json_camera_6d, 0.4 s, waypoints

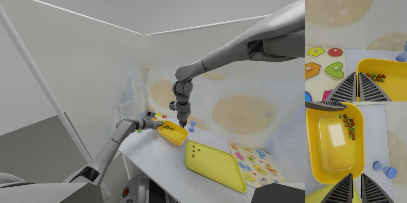R 234 181 641, 25 75 61, 66 -59 46, 19. L 88 200 784, 66 17 73, 71 17 -68, 4. Base. Camera 592, 0 -89 -46
{"right": {"position": [0.234, 0.181, 0.641], "rotation": [-0.703, -0.287, 0.650, 0.664, -0.593, 0.456], "gripper": 0.019}, "left": {"position": [0.088, 0.200, 0.784], "rotation": [0.237, -0.971, 0.012, 0.713, 0.166, -0.682], "gripper": 0.004}, "base": [0.000, 0.000, 0.000]}

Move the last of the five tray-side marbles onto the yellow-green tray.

{"right": {"position": [0.185, 0.224, 0.742], "rotation": [-0.729, -0.306, 0.612, 0.641, -0.618, 0.454], "gripper": 0.019}, "left": {"position": [0.088, 0.200, 0.784], "rotation": [0.237, -0.971, 0.013, 0.713, 0.164, -0.682], "gripper": 0.000}, "base": [0.000, 0.000, 0.000]}
